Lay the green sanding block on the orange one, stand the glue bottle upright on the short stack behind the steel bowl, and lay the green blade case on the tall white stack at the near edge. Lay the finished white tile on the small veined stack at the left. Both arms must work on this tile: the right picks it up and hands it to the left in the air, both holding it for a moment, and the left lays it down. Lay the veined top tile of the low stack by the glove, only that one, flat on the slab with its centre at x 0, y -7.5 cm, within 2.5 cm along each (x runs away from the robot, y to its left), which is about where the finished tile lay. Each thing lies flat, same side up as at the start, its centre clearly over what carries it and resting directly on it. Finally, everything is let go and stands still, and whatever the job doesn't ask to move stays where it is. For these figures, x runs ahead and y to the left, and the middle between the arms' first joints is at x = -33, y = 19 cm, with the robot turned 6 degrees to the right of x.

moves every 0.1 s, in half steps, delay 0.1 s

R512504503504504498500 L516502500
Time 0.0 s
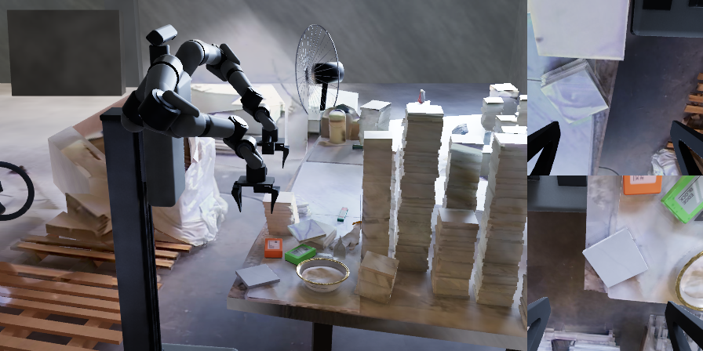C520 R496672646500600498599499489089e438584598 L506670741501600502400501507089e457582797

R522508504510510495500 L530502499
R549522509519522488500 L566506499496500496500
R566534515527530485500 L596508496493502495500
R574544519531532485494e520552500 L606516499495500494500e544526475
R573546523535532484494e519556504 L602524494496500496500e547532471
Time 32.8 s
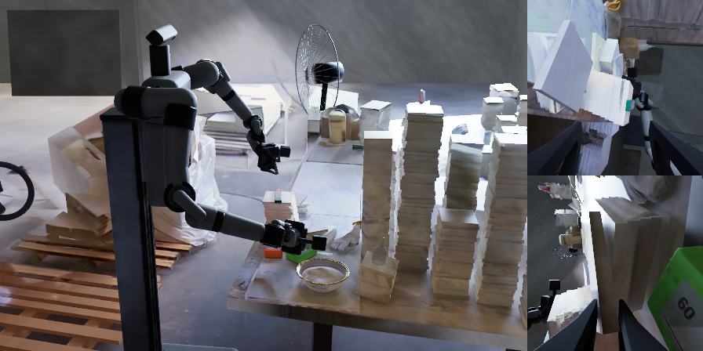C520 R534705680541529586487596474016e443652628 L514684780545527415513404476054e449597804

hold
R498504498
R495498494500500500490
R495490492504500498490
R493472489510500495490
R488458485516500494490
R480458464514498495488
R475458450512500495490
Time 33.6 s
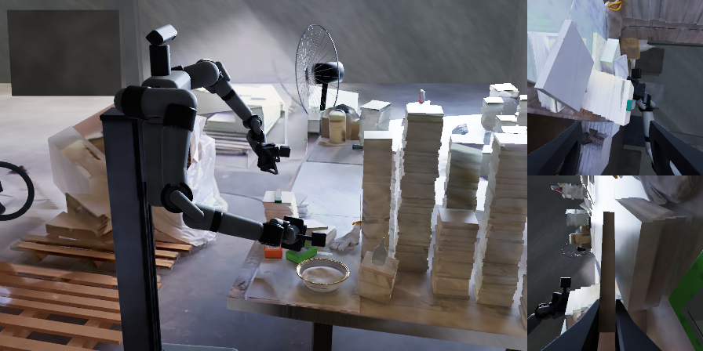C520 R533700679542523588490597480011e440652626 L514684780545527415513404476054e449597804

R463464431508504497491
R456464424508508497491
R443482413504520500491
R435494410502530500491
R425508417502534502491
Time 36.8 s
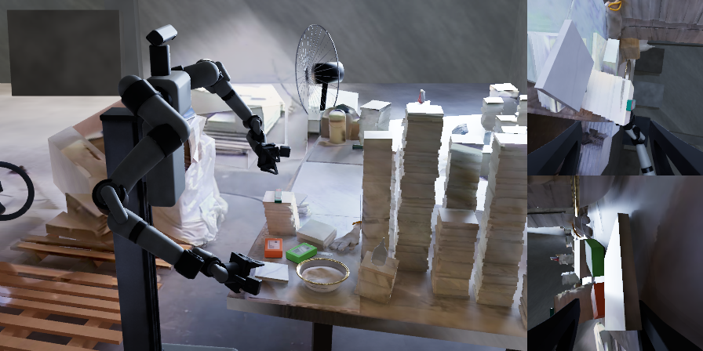C520 R500711629575530559475595483043e397648617 L514684780545527415514404476054e449597804

R498504498477498529500
R493504495477500529500
R489504491481500526500
R478504482486500518500
R469504475491500511500
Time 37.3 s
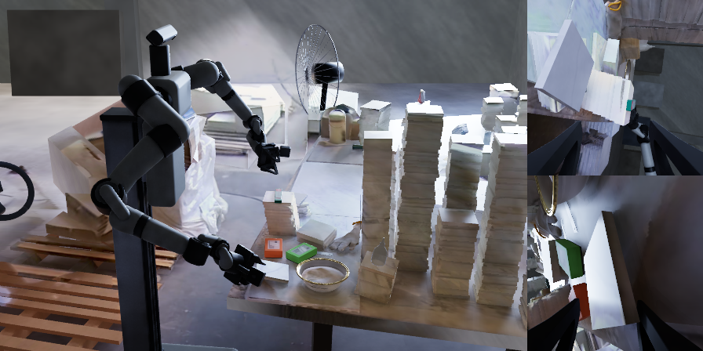C520 R499712628566554553457584467043e396647616 L514684780545527415514404476054e449597804

R465494475490494505500
R464482482486488501500
R477452494473470495500
R487432507463458492500
R513446527459450488506
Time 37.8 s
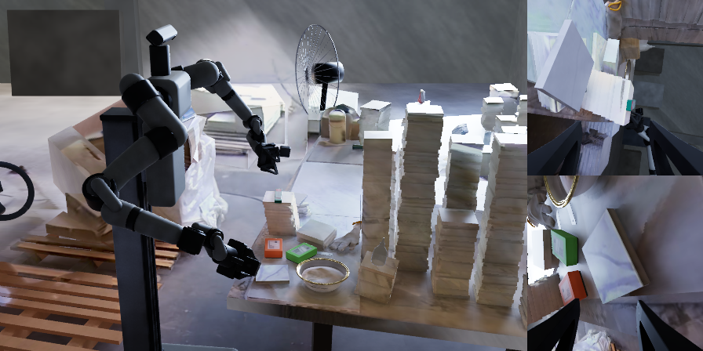C520 R494703623561561551464579450043e393643613 L514684780545527415514404476054e449597804

R528476539459450488506
R538498552459450488510e553484466
R550498553458448482508e567478463
R558494552460448480511
R561492546458450480508
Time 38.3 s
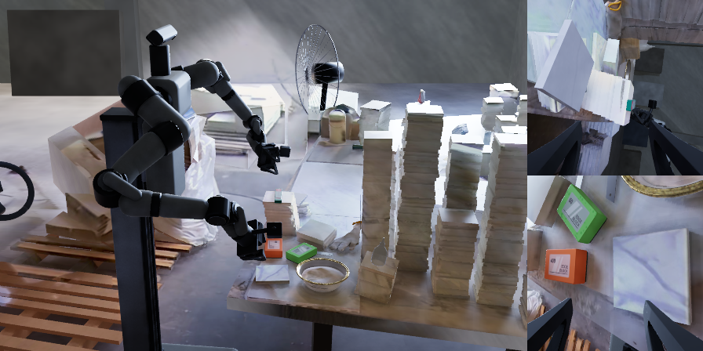C520 R503698636546572552505557418056e404636605 L514684780545527415514404476054e449597804

R563492546458450480511
R569488545460450478508
R575484543459452476511
R573488543460452478507
R563492542464458482510
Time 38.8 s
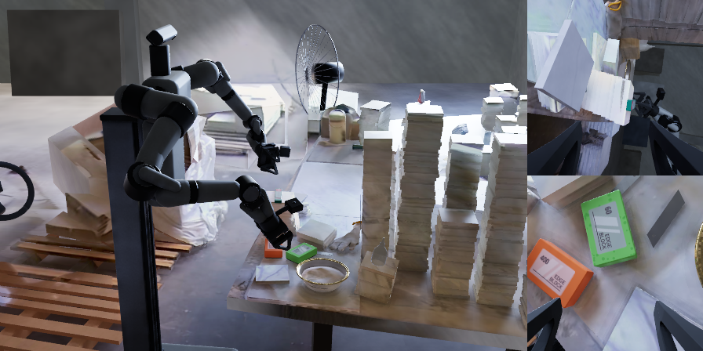C520 R517698651536582544553522418073e425630600 L514684780545527415514404476054e449597804

R558490536468464483508
R542492522479476488505
R529496509485486493500
R516502496492496497500
R506504495
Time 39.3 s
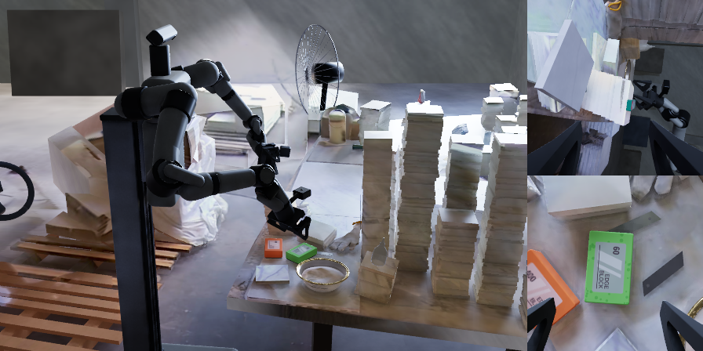C520 R527696659534586537573500432081e438629604 L514684780545527415514404476054e449597804

R501504494
R501504494
R501506494
R499506494
R500504496
R502502496
hold
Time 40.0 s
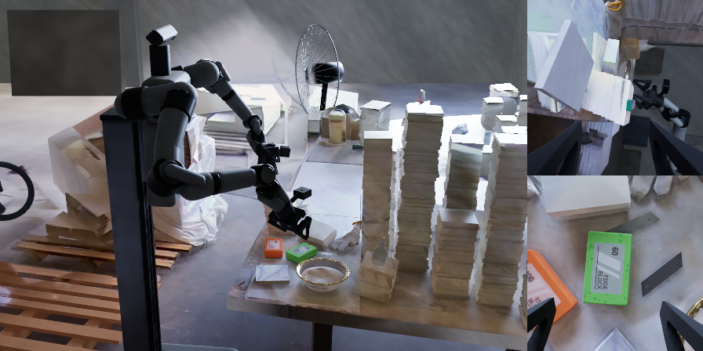C520 R527696659534586537573500432081e439629604 L514684780545527415514404476054e449597804

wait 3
R502508504
R505516508
R510534519
R515546529500502500500
R517550532502502500507
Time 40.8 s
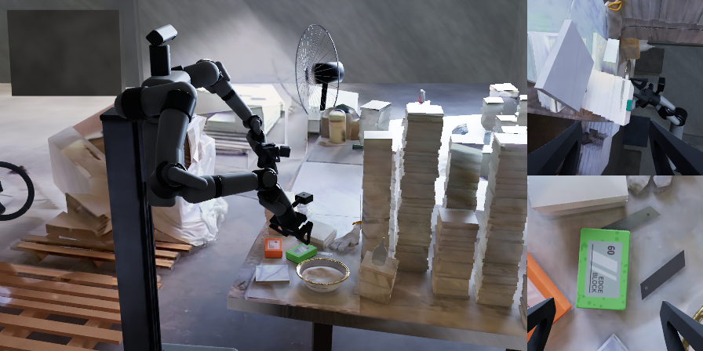C520 R528702659534588534572500431081e440632607 L514684780545527415514404476054e449597804

R519544532504502498507
R514540523
R510536517
R505532514
R503530510
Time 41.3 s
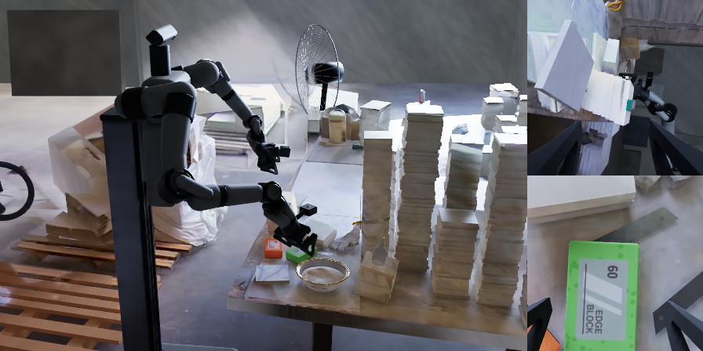C520 R532713663534587534571500429087e443638614 L514684780545527415514404476054e449597804

R501520510
R499510510
R499502510502498498460
R499500508502498498460
R499500508502498498473
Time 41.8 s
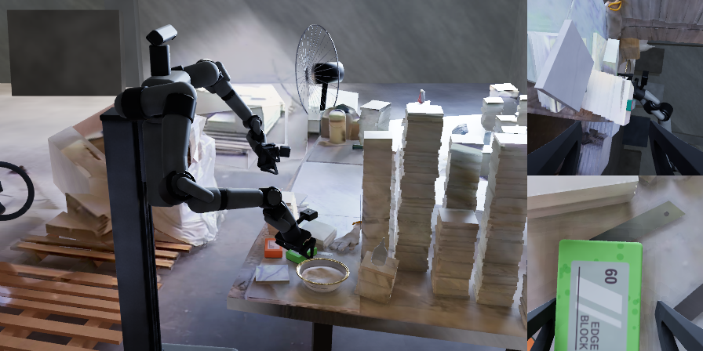C520 R532717664535587534571499429063e443640615 L514684780545527415514404476054e449597804

R501498506502498498493
R501498506502498500493
R498500504500500500493
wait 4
R500490500
R500478502
R498454500500498500490
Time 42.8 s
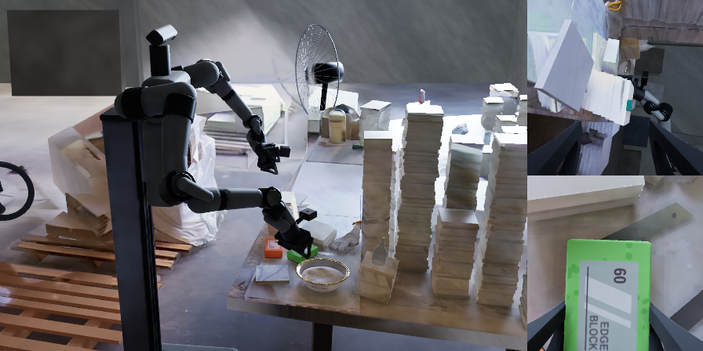C520 R532716665535587535571500430054e443639615 L514684780545527415514404476054e449597804

R498438496500496500490
R486442497498482498490
R468456505498466498490
R445478512498448500490
R437488512498438500490
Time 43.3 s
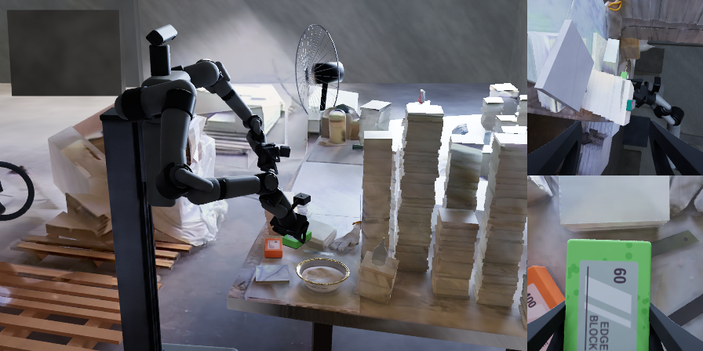C520 R526705669527587542583501444054e443632609 L514684780545527415514404476054e449597804

R437490512498434498490
R439488514498436496490
R455500511498452498490
R470516505498468498490
R490526497498484498490
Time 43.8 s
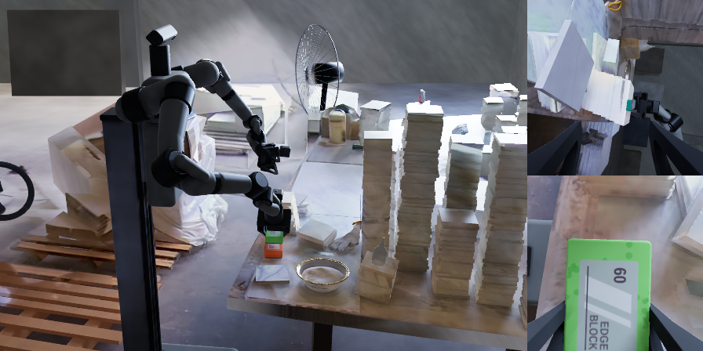C520 R510705675504587550600500492054e442622604 L514684780545527415514404476054e449597804

R497532494
R502522502
R502514502
R504504500
R504502498
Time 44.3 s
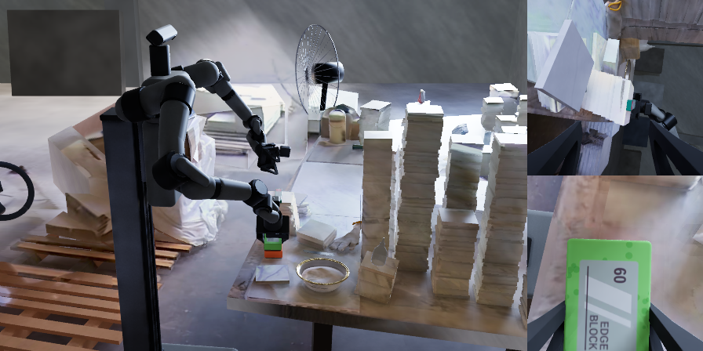C520 R509711674502587549600500497054e443624605 L514684780545527415514404476054e449597804

R504502498
hold
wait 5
R500502498500502500508
hold
hold
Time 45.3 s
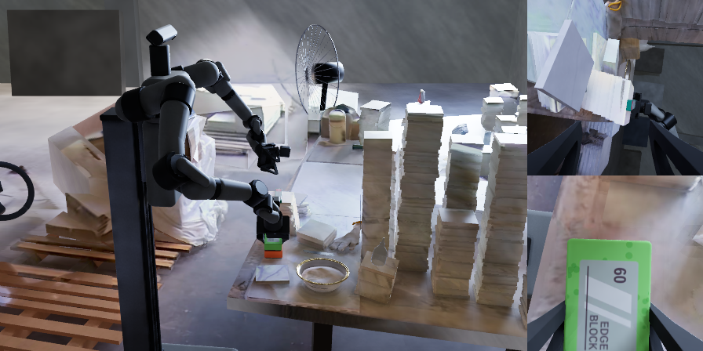C520 R509711674502587549600500497054e443625605 L514684780545527415514404476054e449597804

hold
hold
R498500498500500500519
R498500498500500500518
R502498500500500500511
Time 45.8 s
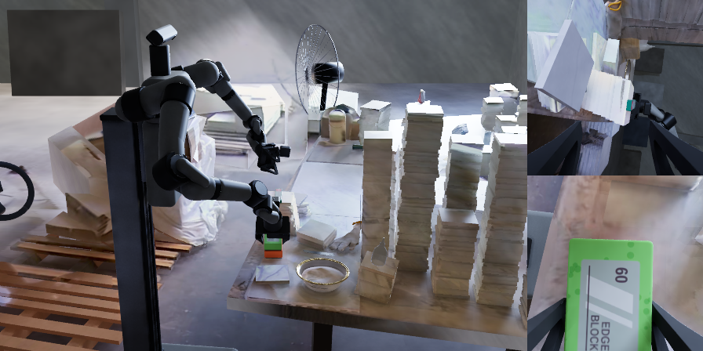C520 R509711675502587549600500497065e443625605 L514684780545527415514404476054e449597804

R504496500
R502498500
R502498498
R502482496500500500514
R501468492500500500514
R502436484500500500508
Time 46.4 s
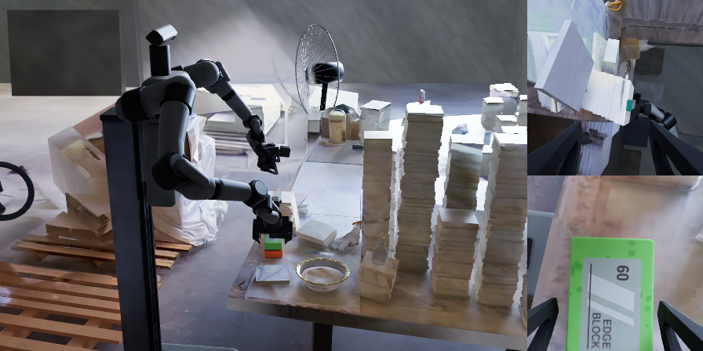C520 R509710674502587549600500497080e442623604 L514684780545527415514404476054e449597804

R501414474
R505412469
R503426472
R496452482
R497470488
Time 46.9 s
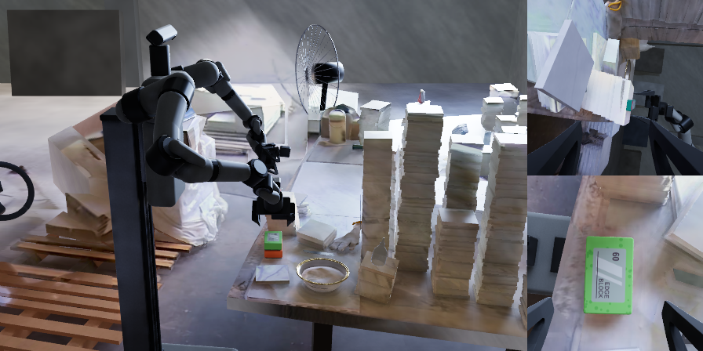C520 R509692669502587549600499497084e440612599 L514684780545527415514404476054e449597804

R497486494
R500492498
R498496500
R498496500
R498496502
R498496502
hold
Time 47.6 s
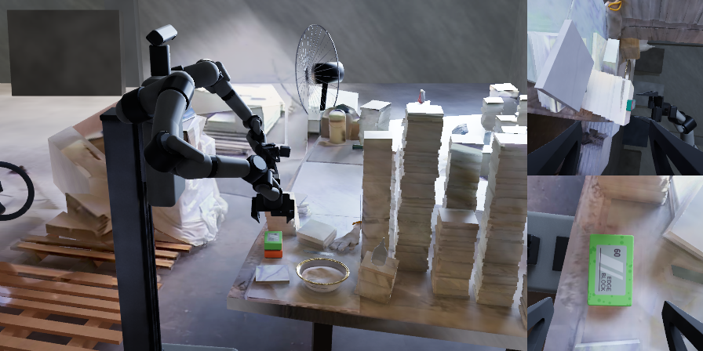C520 R509690668502587549600500497084e440609598 L514684780545527415514404476054e449597804

hold
hold
hold
hold
hold
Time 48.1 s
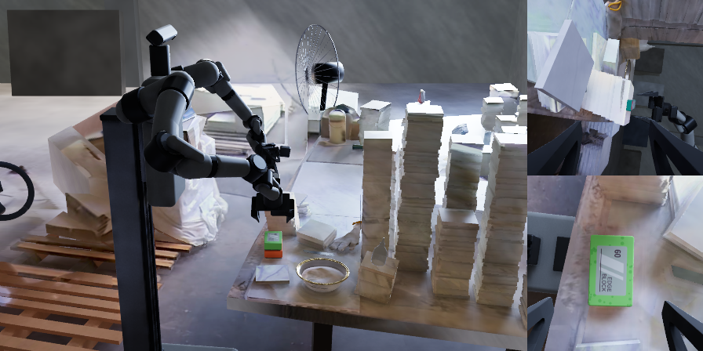C520 R509689668502587549600500497084e440609598 L514684780545527415514404476054e449597804

hold
hold
hold
hold
hold
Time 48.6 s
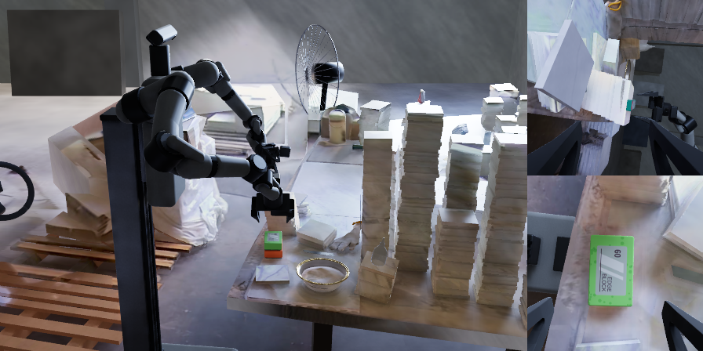C520 R509689668502587549600500497084e440609598 L514684780545527415514404476054e449597804

hold
hold
hold
hold
hold
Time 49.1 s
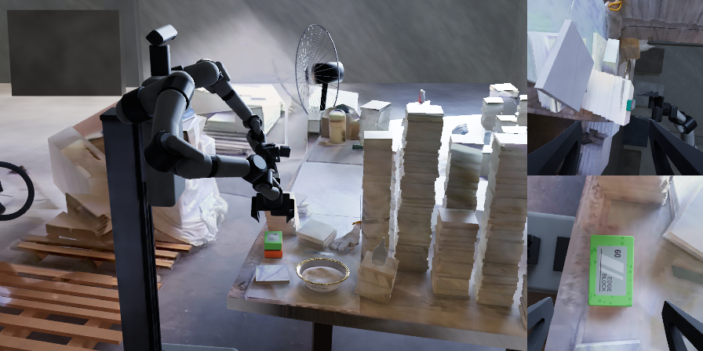C520 R509689668502587549600500497084e440609598 L514684780545527415514404476054e449597804

done
